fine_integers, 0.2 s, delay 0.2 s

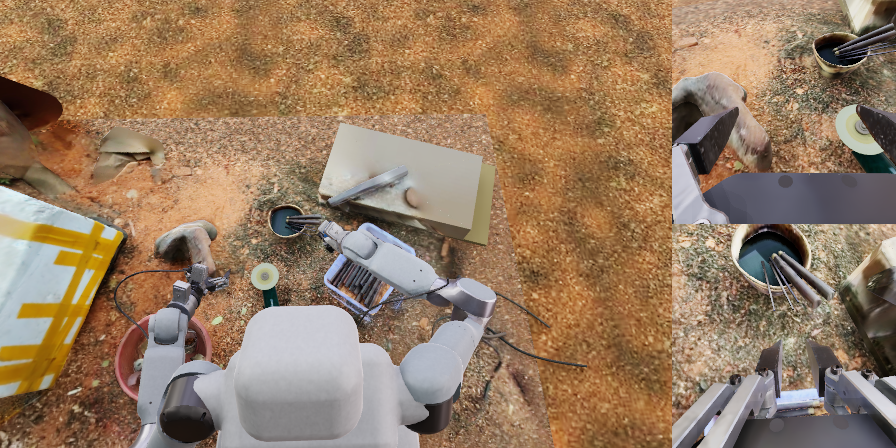R 536 -36 164, 44 32 -84, 77 -62 17, 23. L 420 330 229, 77 -22 -60, -28 -96 -1, 101. Camera -12 -34 1569, 39 -2 -92, -3 -100 1
53616,-3630,16435,-26156,-13267,-8583,2339,41975,33016,22944,26755,-3892,13424,10140

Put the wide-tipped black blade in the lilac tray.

55347,-89,15150,-25867,-14534,-7638,2192,41975,33016,22944,26755,-3892,13424,10140
